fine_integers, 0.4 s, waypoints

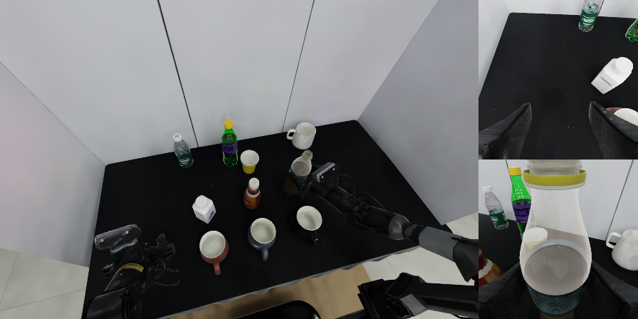R 389 -150 170, 89 36 -28, 38 -93 0, 62. L 253 322 211, 65 5 -76, 9 -100 2, 67. Camera 85 127 758, 55 -13 -82, -23 -97 0
38851,-15046,16958,-22953,-4508,-17309,6181,25325,32175,21086,-29331,-1494,-10776,6686

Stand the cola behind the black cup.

38646,-14726,15034,-23046,-4825,-17082,2070,24180,33772,20682,-28961,-1955,-10849,6758
